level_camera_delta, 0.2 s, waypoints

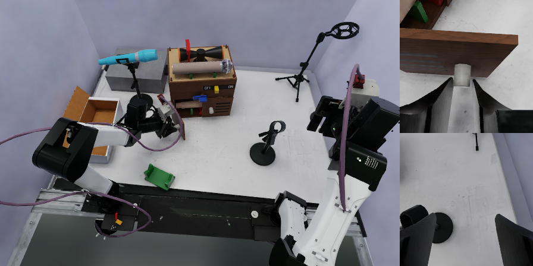R 378 504 378, 20 37 90, 98 0 -22, 67. L -91 768 514, 79 41 45, 51 -2 -86, 19. Camera 849, 2 85 53, 100 -2 0

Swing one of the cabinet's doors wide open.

R500500499500500499501 L452508506500540509486
